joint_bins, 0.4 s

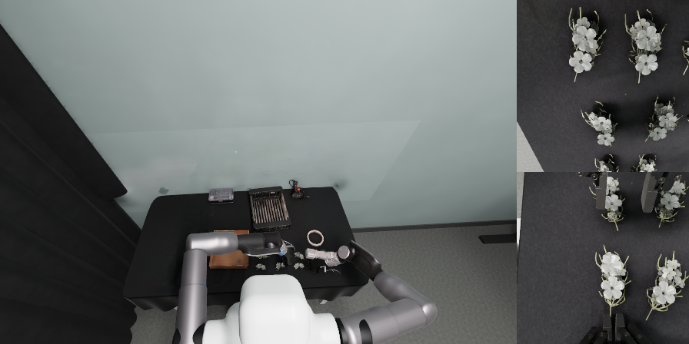R joints 40 70 -74 -92 29 -1 47, 336 -233 16, 7 63 -77, 99 -12 -1, 4. L joints -86 5 108 -83 121 -49 29, 353 -135 78, -3 -30 -95, 99 -12 0, 30. Camera -63 29 1277, 65 -1 -76, -3 -100 -1

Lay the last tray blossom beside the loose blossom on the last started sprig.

128 128 128 128 128 128 128 56 117 148 143 121 147 163 157 108
